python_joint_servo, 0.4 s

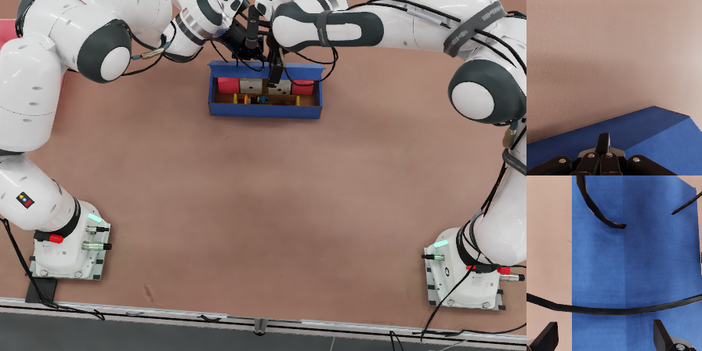R joints 37 30 12 -94 9 126 -48, 429 20 176, -12 19 -97, 99 4 -12, 89. L joints -38 41 4 -98 -70 140 19, 561 47 74, -2 -67 -75, 6 -75 66, 0. Camera -302 3 1166, 39 1 -92, 7 -100 2
right.servo_j([0.650, 0.528, 0.216, -1.642, 0.156, 2.204, -0.845])
right.gripper.move(0.089)
left.servo_j([-0.662, 0.720, 0.071, -1.713, -1.226, 2.451, 0.332])
left.gripper.move(0.000)

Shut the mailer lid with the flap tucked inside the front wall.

right.servo_j([0.642, 0.560, 0.220, -1.629, 0.170, 2.214, -0.862])
left.servo_j([-0.672, 0.764, 0.051, -1.675, -1.242, 2.484, 0.329])
